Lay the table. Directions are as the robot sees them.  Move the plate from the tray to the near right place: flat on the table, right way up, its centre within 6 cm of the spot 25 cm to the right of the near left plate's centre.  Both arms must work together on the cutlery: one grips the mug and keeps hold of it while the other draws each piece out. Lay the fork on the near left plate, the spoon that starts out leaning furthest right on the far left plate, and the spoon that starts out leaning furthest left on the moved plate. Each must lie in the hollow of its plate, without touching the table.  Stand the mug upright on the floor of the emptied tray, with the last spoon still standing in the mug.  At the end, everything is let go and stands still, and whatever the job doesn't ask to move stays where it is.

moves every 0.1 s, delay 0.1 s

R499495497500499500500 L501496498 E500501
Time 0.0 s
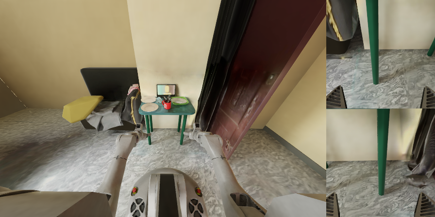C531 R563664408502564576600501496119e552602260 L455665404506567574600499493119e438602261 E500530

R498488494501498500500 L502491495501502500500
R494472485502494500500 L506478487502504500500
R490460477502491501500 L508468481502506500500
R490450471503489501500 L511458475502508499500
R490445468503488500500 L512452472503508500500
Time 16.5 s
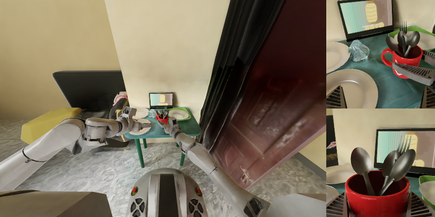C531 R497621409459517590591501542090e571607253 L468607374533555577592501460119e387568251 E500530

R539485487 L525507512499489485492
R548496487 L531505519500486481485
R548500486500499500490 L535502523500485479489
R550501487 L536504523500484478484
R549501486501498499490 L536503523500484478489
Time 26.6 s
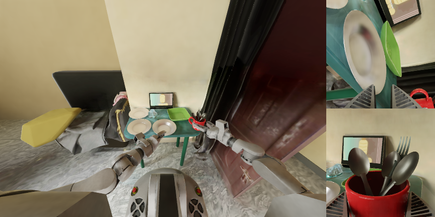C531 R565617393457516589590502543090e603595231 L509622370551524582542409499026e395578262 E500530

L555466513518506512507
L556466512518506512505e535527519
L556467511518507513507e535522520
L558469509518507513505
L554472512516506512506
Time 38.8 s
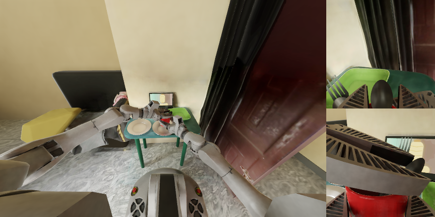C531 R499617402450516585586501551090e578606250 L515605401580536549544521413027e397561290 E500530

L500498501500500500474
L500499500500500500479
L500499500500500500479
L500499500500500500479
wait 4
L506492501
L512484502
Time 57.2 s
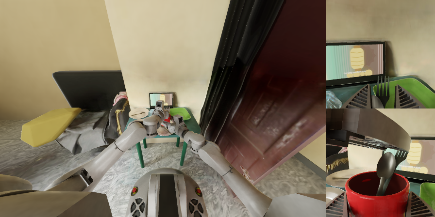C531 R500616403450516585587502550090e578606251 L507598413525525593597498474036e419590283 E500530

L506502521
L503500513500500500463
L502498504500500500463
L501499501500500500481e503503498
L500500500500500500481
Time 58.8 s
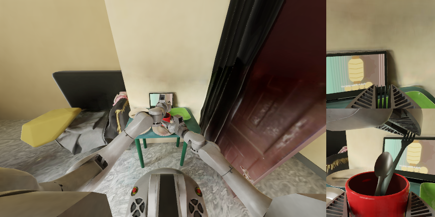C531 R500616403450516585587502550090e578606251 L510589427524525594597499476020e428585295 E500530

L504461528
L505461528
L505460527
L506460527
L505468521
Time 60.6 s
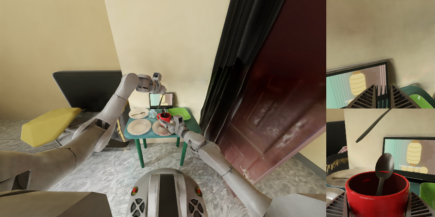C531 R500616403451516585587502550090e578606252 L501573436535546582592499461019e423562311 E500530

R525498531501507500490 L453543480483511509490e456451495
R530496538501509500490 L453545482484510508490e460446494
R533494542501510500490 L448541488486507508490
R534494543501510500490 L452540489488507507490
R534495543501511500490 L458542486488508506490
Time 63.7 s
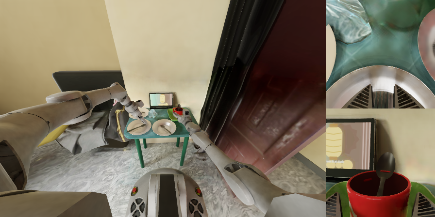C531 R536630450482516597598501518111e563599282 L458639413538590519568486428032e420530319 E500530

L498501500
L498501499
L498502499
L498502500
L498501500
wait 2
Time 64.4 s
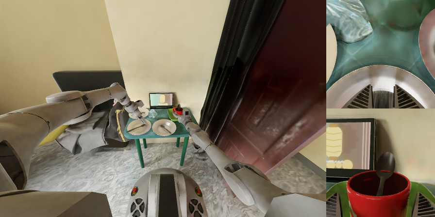C531 R536630450482516597598501518111e564600279 L457639413538590519568486428032e418529319 E500530

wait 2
R502498488 L496491497
R504496477 L493480496
R508495464 L489466495
R510493456 L489458494
R510487449 L488449495
R510480445 L488442495
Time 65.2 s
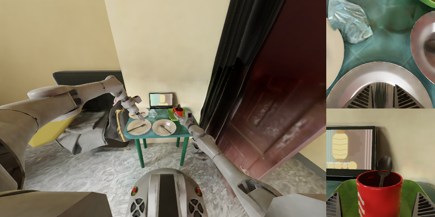C531 R539624432482516597598502518111e571604264 L453623409538591518568486428032e413523316 E500530

R509477447 L489445496
R508478451 L489450498
R506485464 L492464499
R504491475 L495475500
R502496488 L497488500
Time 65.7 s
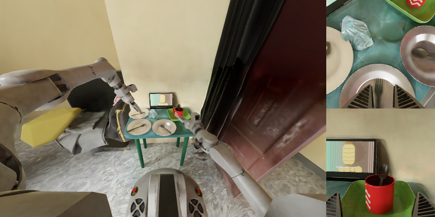C531 R542614412482516597598502518111e579606246 L449603407538591519568486428032e409513312 E500530

R501499497 L498495500
hold
hold
hold
hold
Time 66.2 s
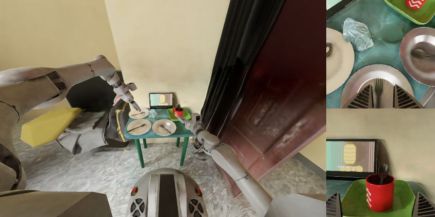C531 R542614411482516597598501518111e580606244 L449602408538591519568486428032e409512312 E500530

hold
hold
hold
hold
hold
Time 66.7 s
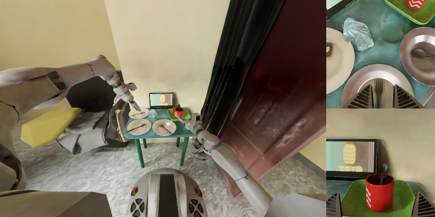C531 R543614411482516597598501518111e580606244 L449602407538591519568486428032e409511312 E500530

hold
hold
hold
hold
hold
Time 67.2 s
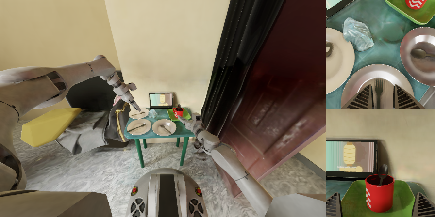C531 R543614411482516597598501518111e580606244 L449602407538591519568486428032e409511312 E500530

done
